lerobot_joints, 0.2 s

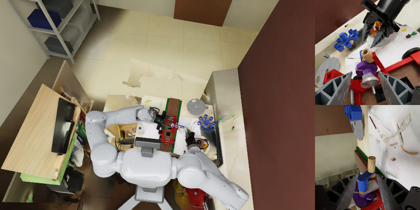R joints 51 31 -107 -115 146 -15 14, 344 -240 76, 88 23 -41, -44 7 -90, 30. L joints 26 -57 9 -87 -23 -9 -25, 375 -115 113, 2 -85 -52, -84 27 -47, 44. Camera -155 -47 1355, 48 3 -88, 10 -99 2
{"right_j1.pos": 51.0, "right_j2.pos": 31.0, "right_j3.pos": -106.8, "right_j4.pos": -115.4, "right_j5.pos": 146.0, "right_j6.pos": -15.4, "right_j7.pos": 14.5, "right_grip.pos": 37, "left_j1.pos": 26.3, "left_j2.pos": -57.2, "left_j3.pos": 8.8, "left_j4.pos": -87.4, "left_j5.pos": -23.1, "left_j6.pos": -9.5, "left_j7.pos": -24.5, "left_grip.pos": 53}

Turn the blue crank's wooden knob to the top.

{"right_j1.pos": 50.1, "right_j2.pos": 25.9, "right_j3.pos": -103.0, "right_j4.pos": -116.3, "right_j5.pos": 151.9, "right_j6.pos": -11.1, "right_j7.pos": 10.0, "right_grip.pos": 37, "left_j1.pos": 24.2, "left_j2.pos": -58.1, "left_j3.pos": 9.4, "left_j4.pos": -88.6, "left_j5.pos": -19.2, "left_j6.pos": -10.7, "left_j7.pos": -25.0, "left_grip.pos": 43}
